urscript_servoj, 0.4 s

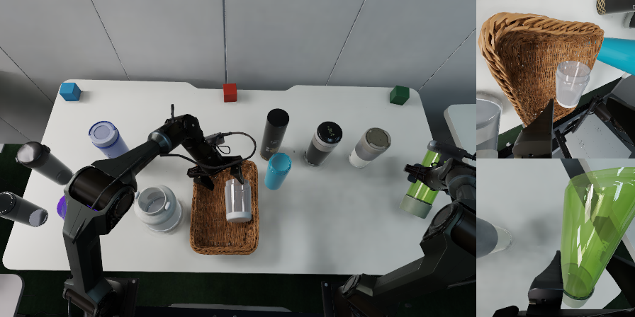R joints -37 104 -63 -9 27 -5, 320 -583 119, 28 -32 -90, -48 -86 16, 71. L joints -27 120 -86 -35 67 -10, 298 20 129, -30 -47 -83, 5 -88 47, 91. Camera 5 1 923, 42 -2 -91, 1 -100 2
servoj([-0.6525, 1.8164, -1.0980, -0.1569, 0.4636, -0.0858]) # right
rq_move(70) # right
servoj([-0.4669, 2.0994, -1.5016, -0.6193, 1.1751, -0.1818]) # left
rq_move(19) # left

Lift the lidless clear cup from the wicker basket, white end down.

servoj([-0.6629, 1.7901, -0.9885, -0.0724, -0.0013, -0.0815]) # right
rq_move(176) # right
rq_move(22) # left
